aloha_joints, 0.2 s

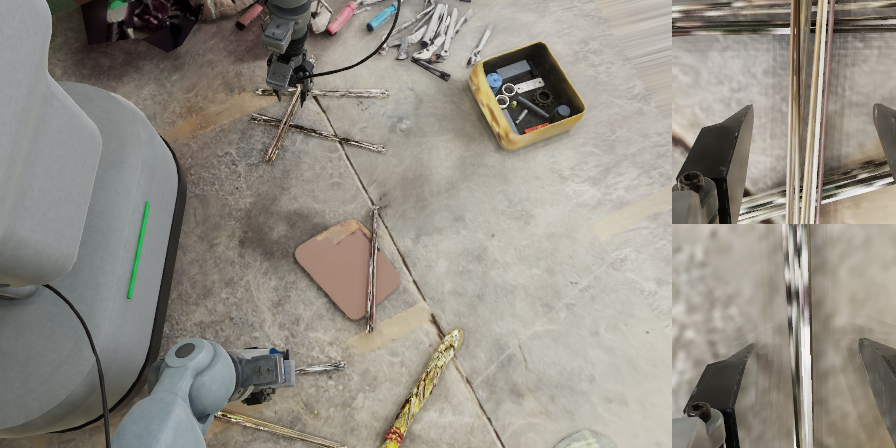R joints -25 46 -78 95 100 -4 45, 247 -176 14, 21 3 -98, 17 -99 0, 43. L joints 63 -26 14 -82 20 -7 47, 230 394 41, -5 -20 -98, -97 24 0, 49. Camera 366 -182 979, -2 31 -95, 100 7 0
[1.097, -0.460, 0.253, -1.431, 0.352, -0.120, 0.817, 0.48, -0.445, 0.804, -1.364, 1.666, 1.748, -0.076, 0.791, 0.42]

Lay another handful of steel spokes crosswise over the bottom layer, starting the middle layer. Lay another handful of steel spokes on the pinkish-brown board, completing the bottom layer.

[1.088, -0.492, 0.260, -1.387, 0.373, -0.137, 0.810, 0.47, -0.445, 0.804, -1.364, 1.666, 1.747, -0.076, 0.791, 0.41]
